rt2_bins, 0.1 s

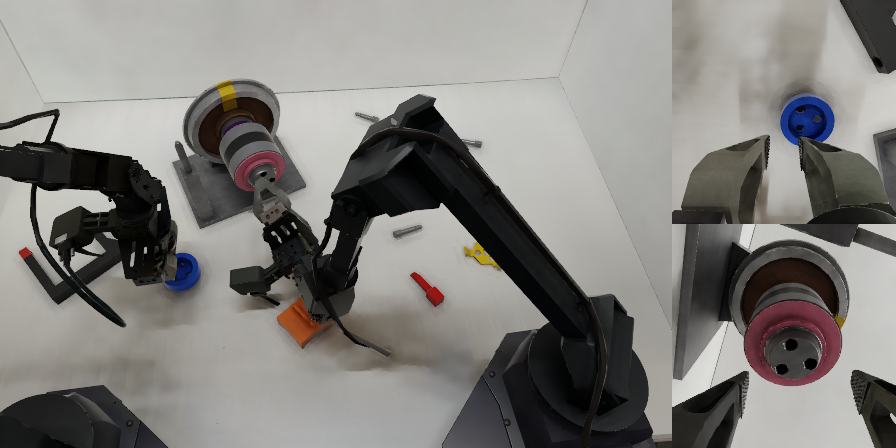R 355 34 112, 95 31 1, -10 27 96, 68. L 270 200 82, -1 1 -100, 100 1 -1, 24. Camera -119 -3 715, 56 -8 -83, -15 -99 -1

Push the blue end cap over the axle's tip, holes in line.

0 128 128 128 128 128 128 0 128 128 125 128 128 128 168
